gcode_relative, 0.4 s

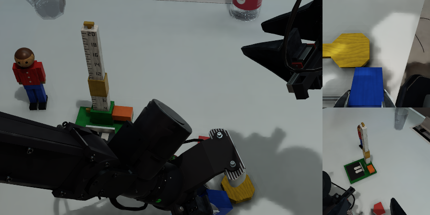R 346 -116 290, 44 75 -49, 87 -50 0, 44. L 278 -74 37, 23 -62 -75, -94 -34 0, 30. Camera -31 -29 623, 63 5 -77, 7 -100 0

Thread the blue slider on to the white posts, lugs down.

T1 G91 G1 X0.8 Y7.4 Z1.6 A2.6 B12.5 C-5.7 S39.7
T2 G91 G1 X0.7 Y1.7 Z31.9 A0.2 B-0.7 C-0.8 S0.0
